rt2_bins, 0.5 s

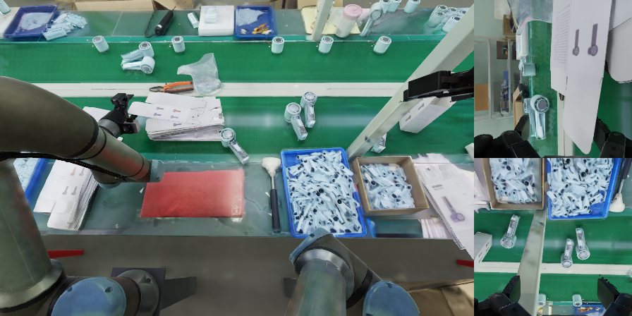R 379 -367 438, 49 0 -87, -1 100 -1, 88. L 645 416 101, 92 -7 -39, -39 3 -92, 73. Camera 72 -5 767, 46 2 -89, 1 -100 -1

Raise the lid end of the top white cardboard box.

0 128 128 128 128 128 128 0 124 128 128 128 128 128 136
